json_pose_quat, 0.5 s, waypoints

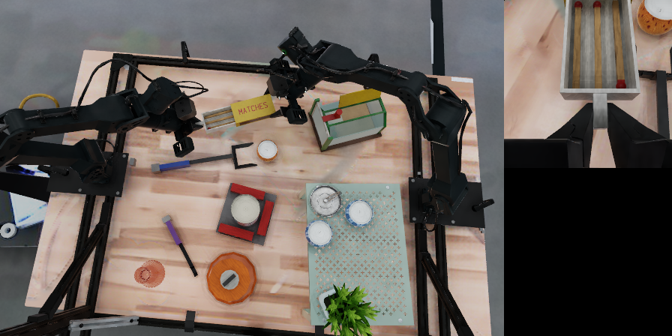R 212 5 104, -21 57 -79, -94 -35 0, 58. L 139 196 100, 22 -60 -77, -93 -36 1, 9. Camera -200 25 1005, 25 2 -97, 9 -100 1
{"right": {"position": [0.212, 0.005, 0.104], "rotation": [0.186, -0.778, 0.539, 0.264], "gripper": 0.058}, "left": {"position": [0.139, 0.196, 0.100], "rotation": [0.196, 0.776, -0.531, 0.278], "gripper": 0.009}}

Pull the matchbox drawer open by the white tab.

{"right": {"position": [0.213, 0.005, 0.105], "gripper": 0.046}, "left": {"position": [0.134, 0.208, 0.100], "rotation": [0.195, 0.777, -0.531, 0.276], "gripper": 0.000}}
